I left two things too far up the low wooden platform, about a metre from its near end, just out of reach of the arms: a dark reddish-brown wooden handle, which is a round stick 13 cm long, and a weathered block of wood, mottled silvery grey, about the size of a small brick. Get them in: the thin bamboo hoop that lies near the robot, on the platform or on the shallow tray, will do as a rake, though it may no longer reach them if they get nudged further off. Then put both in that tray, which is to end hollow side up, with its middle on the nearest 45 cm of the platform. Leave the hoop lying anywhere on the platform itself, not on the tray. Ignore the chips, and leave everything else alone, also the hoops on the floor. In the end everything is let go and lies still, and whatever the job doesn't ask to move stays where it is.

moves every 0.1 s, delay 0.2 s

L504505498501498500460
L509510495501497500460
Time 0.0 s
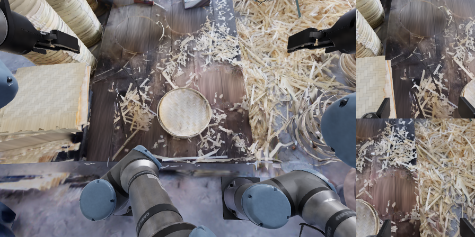C570 R578588326503587549600499495087 L422586328500587549600501499087

L523526488503492501460
L535540482504488502490
L548556475506483502462
L558567470507479503476
L564574466509477503488
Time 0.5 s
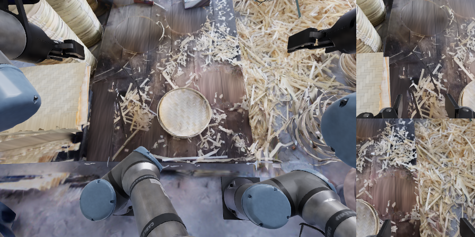C570 R578588326503587549600499495087 L426592325496586550600501504053

L567578464509475503488
L570580463510474503500
L571582461511474503500
L572581461511474503500
L572581461512474503500
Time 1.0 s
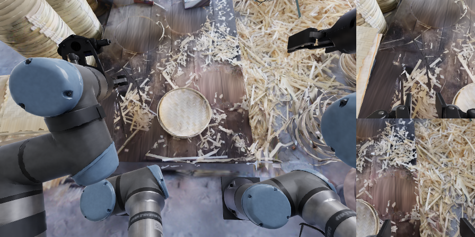C570 R578588326503587549600499495087 L443612317483583553597504526034

L572580461512475503500
L572580460512475504500
L569581462511476504500
L566582463510477504500
L554579469509481503500
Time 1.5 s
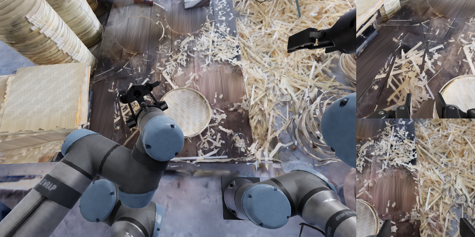C570 R578588326503587549600499495087 L467639305464577553585503553035

L543575476507485503500
L528560484505491502500
L517547491504495501500
L509530495502497500500
L504519497
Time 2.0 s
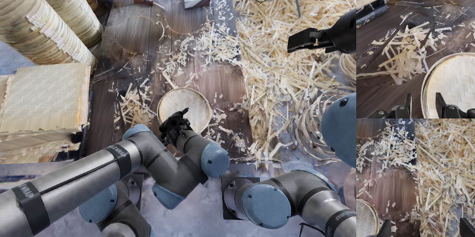C570 R578588326503587549600499495087 L482660298452572550573501568035

L502510499
L501505499
L500502500
hold
hold
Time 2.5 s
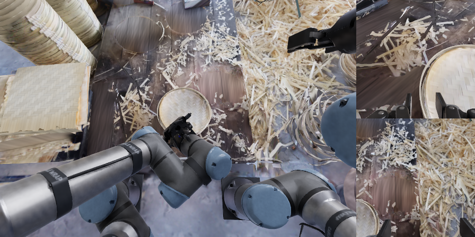C570 R578588326503587549600499495087 L484667296451571551572500570035

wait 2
L498504502
L495507505
L489517510
L484525516
L481530518
L479533519
L482530516
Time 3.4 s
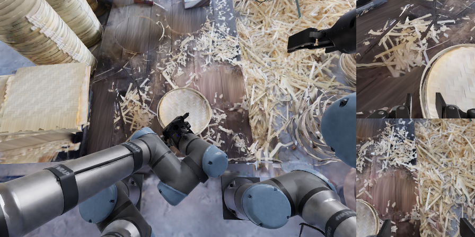C570 R578588326503587549600499495087 L482671299451571550572500570035

L486526513
L491520508
L494514505
L497509503500501500465
L498505502500501500465
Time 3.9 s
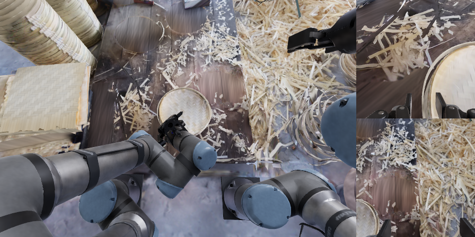C570 R578588326503587549600499495087 L477679303451571550572500570035

L499503501500501500465
hold
L500501500500500500479
L500500500500500500493
hold
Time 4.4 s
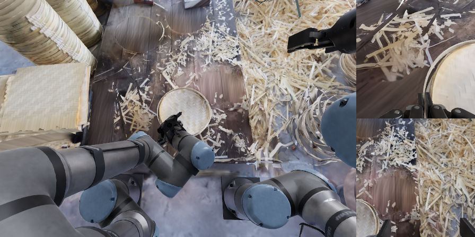C570 R578588326503587549600499495087 L476681303451571551572500569004

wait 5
L500496501
L500493501
L499481505
L497471509
L491463526
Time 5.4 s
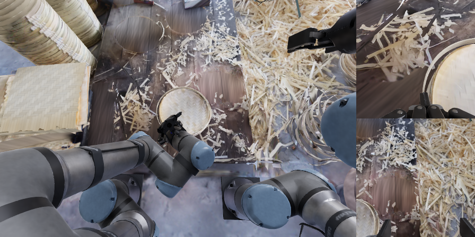C570 R578588326503587549600499495087 L476681303451571551572500569001

L485459542
L477465563500501501499
L471473580
L466482593500502500499
L462489601500503500499
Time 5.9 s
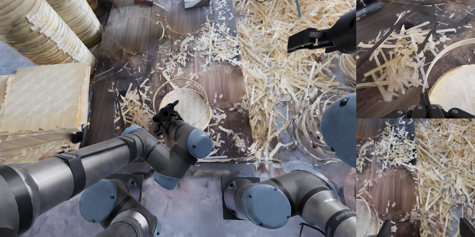C570 R578588326503587549600499495087 L473671313451571551572500569001

L460493606
L458495608500503500499
L457496610500503501499
L456497612500503501499
L457498612500503501499
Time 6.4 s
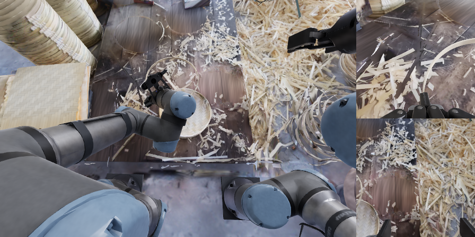C570 R578588326503587549600499495087 L462667342452571552574500568001

L457498612
L457498611500503500499
L458498611
L458498610500503500499
L458499610
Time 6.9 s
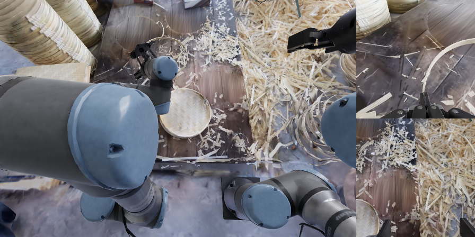C570 R578588326503587549600499495087 L449666375454571553576501566001

L458499609500503500499
L458500609
L458502610500503500499
L458505611500503500499
L458510611499503500499
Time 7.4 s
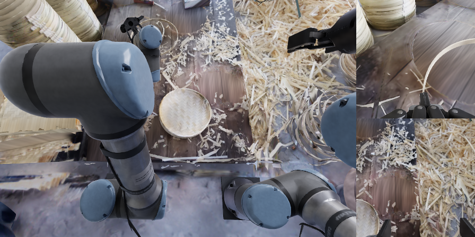C570 R578588326503587549600499495087 L437665405455571554577500564001

L459514610499503500499
L459517609499503500499
L459519608
L459521607500503500499
L459521607
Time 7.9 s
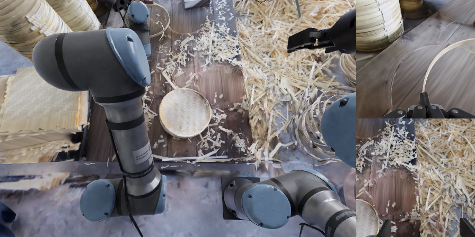C570 R578588326503587549600499495087 L423667442457571555579500561001

L460522605500503500499
L461522604
L466520591
L470518578499502501499
L478514556
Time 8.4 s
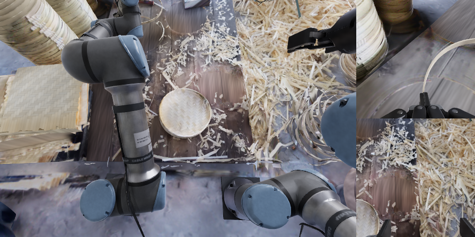C570 R578588326503587549600499495087 L412672471458571556581500559001

L484511539
L490508523
L495506512
L497505506
L499504503
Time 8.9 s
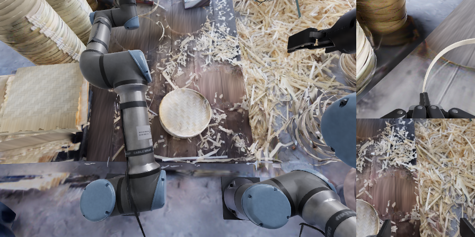C570 R578588326503587549600499495087 L404676491459571557581501558001

L499503501
L499503500
L499503500
L500502500
hold
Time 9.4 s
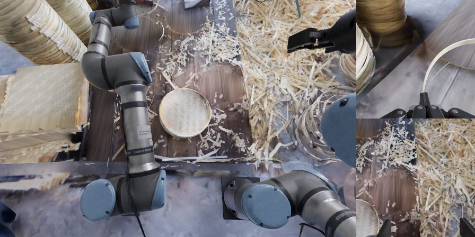C570 R578588326503587549600499495087 L403677492459571556581501558001

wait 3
L501505500
L501510501
L501521501
L502530502
L502531499
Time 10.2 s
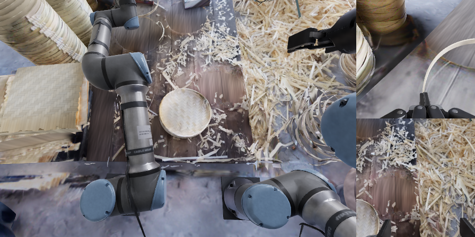C570 R578588326503587549600499495087 L403678492459572556582502558001

L503529496
L504521485
L505516475
L508508461500501499499
L511500450
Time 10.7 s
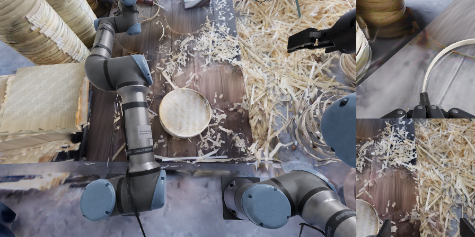C570 R578588326503587549600499495087 L404686492459572556582502558001

L515499436501503499499
L518499426501503500499
L521498418500504500499
L522498413500504500499
L524498411500505500499
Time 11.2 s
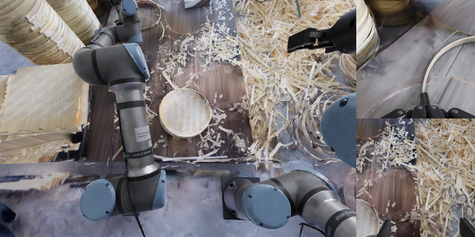C570 R578588326503587549600499495087 L407689476460572557583501556001

L525498410500505500499
L525498410500505500499
L525498410500505500499
L524498410500504500499
L524498411500504500499
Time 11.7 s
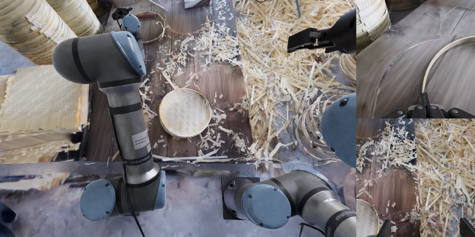C570 R578588326503587549600499495087 L415689450463572559585501552001

L524498410500504500499
L525498409501505500499
L524498412501505500499
L523498415501504500499
L521498425500503500499
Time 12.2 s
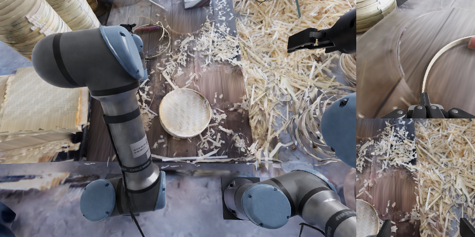C570 R578588326503587549600499495087 L422689426465572560587501549001

L518498434
L514497450
L510497463
L506497476
L504498486
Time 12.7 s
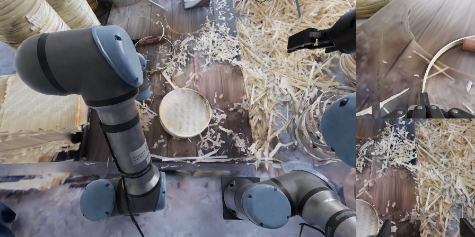C570 R578588326503587549600499495087 L429689402467572561589501546001

L502498493
L501498496
L501498498
L501498499
L500498500
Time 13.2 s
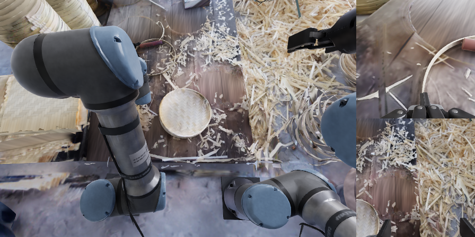C570 R578588326503587549600499495087 L430689398468572561589501546001

hold
hold
hold
hold
hold
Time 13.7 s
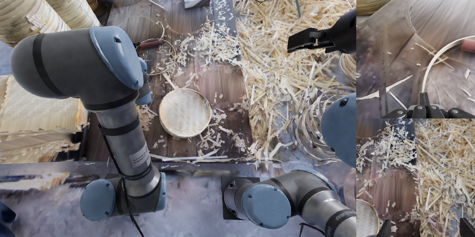C570 R578588326503587549600499495087 L430688397468572562589501546001

hold
R495504505502497497461 L500497501
R491509510503494495461 L500493501
R478520524508486488461 L503483504
R467530535511478481490 L506475507499501499499
R453542549516470474469 L520465514496502498499
R442551559520463468485 L533458521493504497499
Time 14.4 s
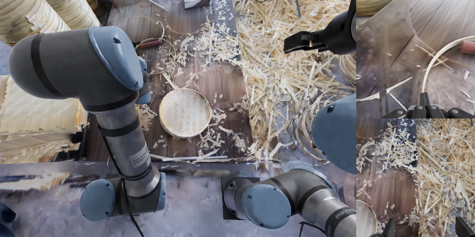C570 R577589328504586550600497498079 L430687398468572562589501546001

R434557566522459464500 L552455530489505495499
R430561570524456462500 L567453536486507494499
R428563571524455461500 L579452541484508493499
R427563571525455460500 L587451543482508492499
R428563569524455460500 L585454541482508492499
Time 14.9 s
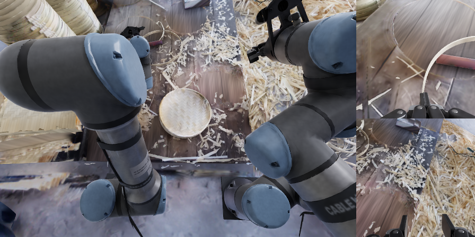C570 R561603345507573568589465529048 L439676404472577558590501543001

R429563568524456460500 L581457538483508493499
R428565569525455459500 L566465530486506494499
R427567571526454459500 L552475523489505496499
R428567572525455460500 L534484515493503497499
R431567573525457461500 L521491509495502498499
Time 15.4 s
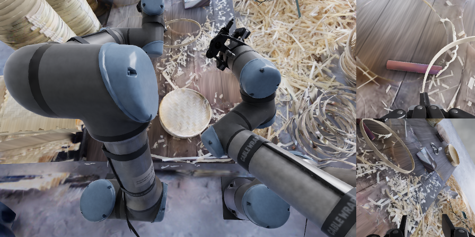C570 R537623368494551586545425548048 L464662418484588544594500535001

R442559566521465468500 L512496505497501499499
R453551559516473476500 L506500502
R468538545510483485500 L503501501
R479527534506490491500 L502502500
R488517522503494495500 L501502500
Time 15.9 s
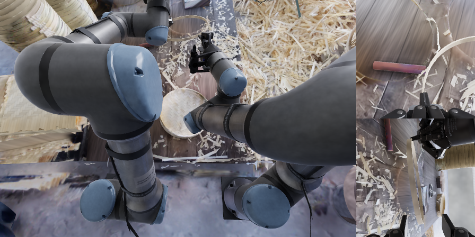C570 R517640388474536589497407537048 L471658421486591540594500533001

R494510513502497498500
R497505507
R499503503
R500501502
hold
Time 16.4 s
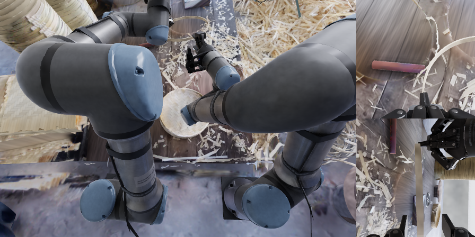C570 R513646394469534589489406532048 L471659421486591540595500533001

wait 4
R498502504
R497505508501500499500
R493510518502500499500
R490515527504500499500
R489516531504500499500
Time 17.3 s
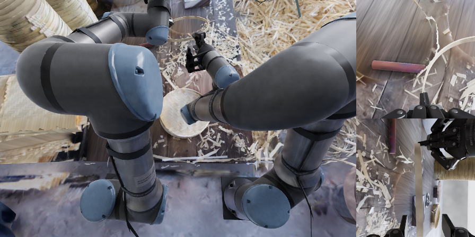C570 R513646395469534589489406532048 L471659421486591540595500533001

R489516533504500500500
R491513528
R493510522
R496506514501500500460
R497503508501500500460
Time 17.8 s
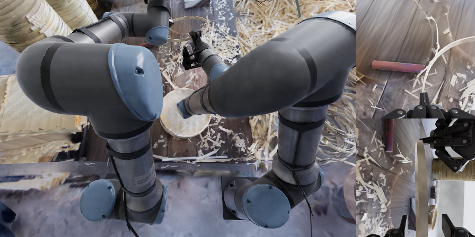C570 R510651404469531590488405528048 L471659421486591540595500533001

R499502504500500500460
R499501502
R500501501500500500460
R500500500500500500476
R500501500500500500486
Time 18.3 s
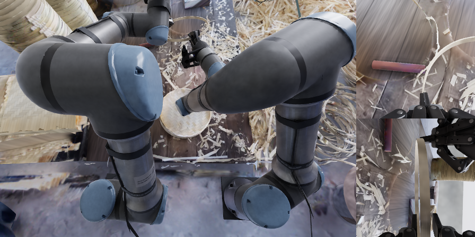C570 R509652407469530590489405528023 L471659421486591540595500533001

R500500500500500500486
R500500500500500500487
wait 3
L501500500500500500534
L501500500500500500534
L501500500500500500534
L500500500500500500534
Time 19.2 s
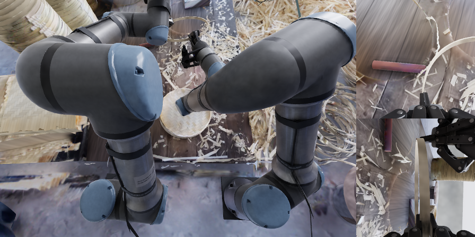C570 R509652407469530590489405528013 L471659421486591540595500533001

L501495498500500500520
L501491495500500500506
L501482492500503500500
L501475490499507501500
R501500507 L496478493497518502510
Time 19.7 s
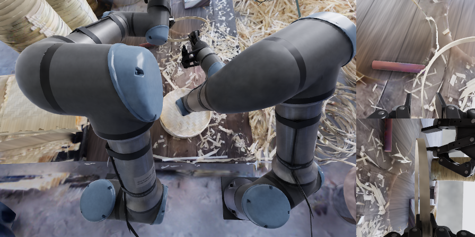C570 R509652407469530590489405528013 L471658421486591540595500532034

R503499514 L491483497495528503510
R507498535499502500490 L483496505493540504510
R510497553498503499490 L478506512491550505510
R514496575497505499490 L474514518490557506500
R517495592497506500490 L471521522490561506500
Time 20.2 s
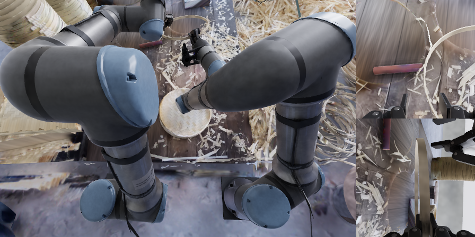C570 R509652411470530590489405528013 L470652420493592539599503511044

R520494603496507500490 L469525523489563506500
R522494609496508500490 L469527524489564506500
R523494612496508500490 L468527524489565506500
R523494613496508500490 L468527523489565506500
R523494613496508500490 L469529522490562506500
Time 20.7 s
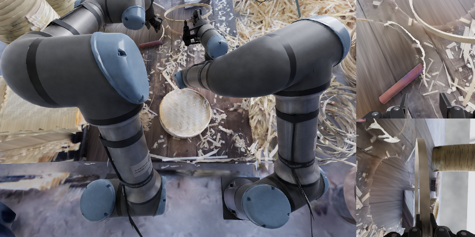C570 R514650438475533591490406532013 L462657426508596527586507450045

R523493613496508500490 L470530521490560506500
R523494611496508500490 L475533517491549505500
R522495608497507500490 L480534514493540504500
R520497594497506500490 L486531509495527502500
R518499582498505500490 L491527505497517501500
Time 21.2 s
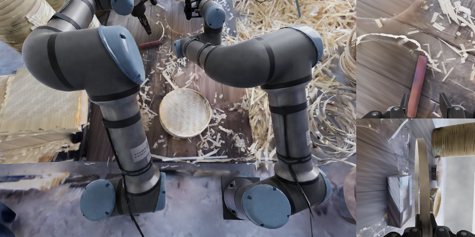C570 R519649469482537591492407536013 L454665432514598511544504410045

R514501559499503500490 L494520502498509501500
R510502542 L496514501499504500500
R506502525 L498509500
R503502514 L498506500
R502501507 L499504500
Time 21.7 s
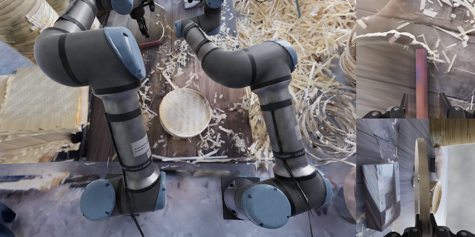C570 R523648495487539591494408538013 L450672434514599504523501403045

R501501503 L499503500
L499503500
L499502499
hold
hold
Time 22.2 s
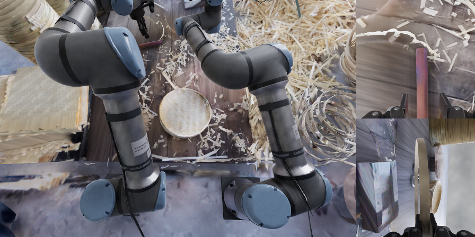C570 R524648498487539591494408538013 L450673434514599504522501403045

hold
hold
R500498499
R500497500
R500496500
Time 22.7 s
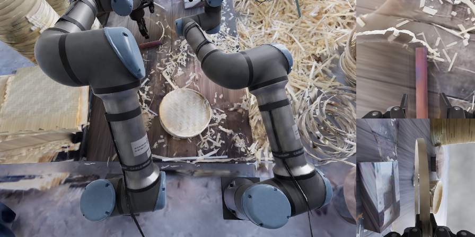C570 R524649498488539591494408539013 L450674434514599503522500403045

R500497500
R500499500
R500500500
R500501500
R500501500
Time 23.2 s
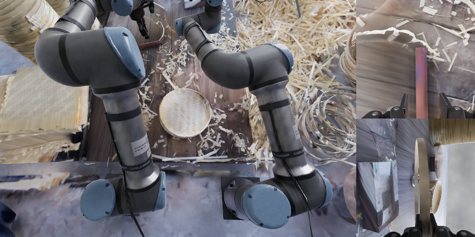C570 R524648497487539591494408538013 L450674434514599503522500403045

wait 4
R500506500 L501505501
R500511500 L502509501
R500525499 L505521501
R500540498 L507533501
R500550498 L508543500499499500500
R500556497 L509547500
R501550495 L507544500
R501544492 L506539500
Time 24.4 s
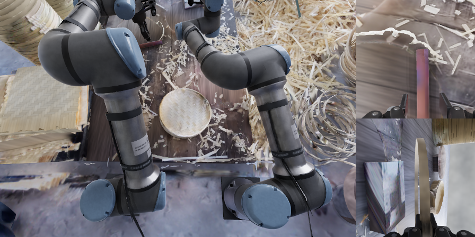C570 R524655497487539591494408538013 L451679434514599504522501403045

R502532485 L504531500
R502522479 L502523499
R503514466 L501516499
R503505455 L501511499
R504503435500501500490 L500507499499500500460
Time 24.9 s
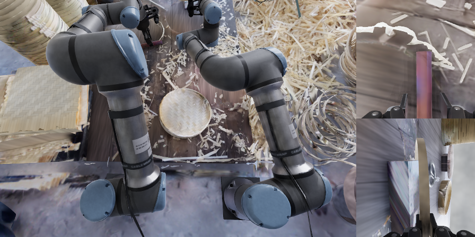C570 R525668494488539591494408539013 L453689435514599504523501403045

R505503417 L500505499499500500460
R506503402 L500504499499500500460
R507503392500502500490 L500502500
R507503386 L500500500500500500469
R508503383 L500499500500500500479
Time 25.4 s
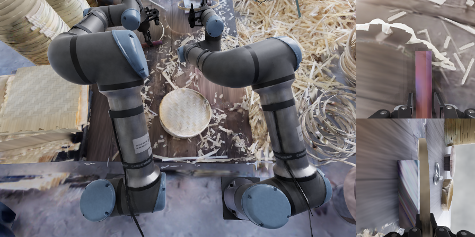C570 R527670474488539591494408539013 L453691434514599503523500403026

R508504380 L500500500500500500479
R508504378500502500490 L500500500500500500479
R508504383 L500494500
R508503389 L500489500
R507502406 L500473500
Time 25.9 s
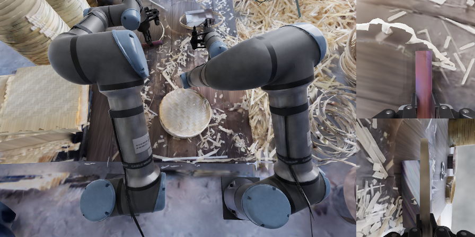C570 R530671440490539591495408539013 L453691434514599503523500403021

R506501420 L500458501
R505500442 L500444501
R503499459 L500437501
R502499475 L500444501
R501499486 L500452501
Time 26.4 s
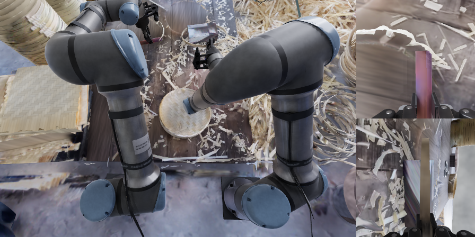C570 R532672412491539591495408539013 L453683434514599502523499403021

R500499493 L500466501
R500499496 L500477501
R500499498 L500486500
L500491500
L500494500
